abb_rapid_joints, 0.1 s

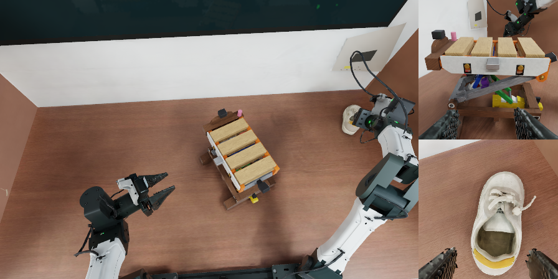R joints -37 136 111 -19 -11 -8, 522 -606 120, 68 -28 -68, -40 -92 -2, 52. L joints 17 66 21 30 79 14, 268 156 240, 47 -88 -4, -88 -47 0, 43. Camera 57 43 865, 48 -3 -88, -7 -100 -1
T_ROB_R: MoveAbsJ [-36.9,135.8,111.1,-19.0,-11.4,-7.8], vmax, fine, tool0;
T_ROB_R: g_MoveTo 51.9;
T_ROB_L: MoveAbsJ [16.6,66.2,21.0,30.3,78.5,14.1], vmax, fine, tool0;
T_ROB_L: g_MoveTo 43.2;

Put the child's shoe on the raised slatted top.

T_ROB_R: MoveAbsJ [-37.5,138.2,113.6,-18.2,-11.7,-7.7], vmax, fine, tool0;
T_ROB_R: g_MoveTo 51.8;
T_ROB_L: g_MoveTo 43.1;
